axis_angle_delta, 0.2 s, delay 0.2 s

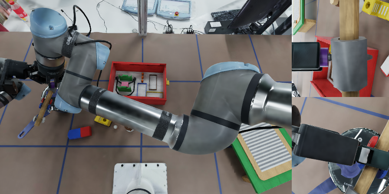R 444 362 270, -12 48 -87, 35 -80 -49, 17. L 512 379 224, 10 -86 -49, -11 48 -87, 24. Camera 188 -20 788, 36 -1 -93, 0 -100 1

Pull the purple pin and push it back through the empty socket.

right position: 0.5 -1.5 3.3; rotation: 0.96 0.08 0.27 0.3; gripper: 0.0
left position: 0.0 0.0 0.0; rotation: 0.45 0.52 0.73 0.2; gripper: 0.0
